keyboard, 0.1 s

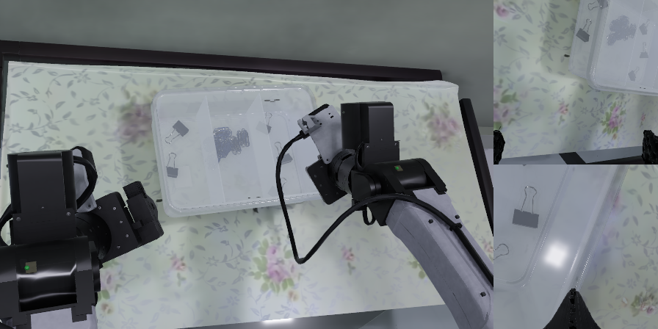R 374 767 298, 15 89 43, 77 -38 51, 0. L 40 684 157, 40 82 41, 77 -54 33, 94. Camera 872, 27 90 33, 96 -29 0

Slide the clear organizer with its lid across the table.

R> d10 s2 L> d11 f6 w3 q1 l1
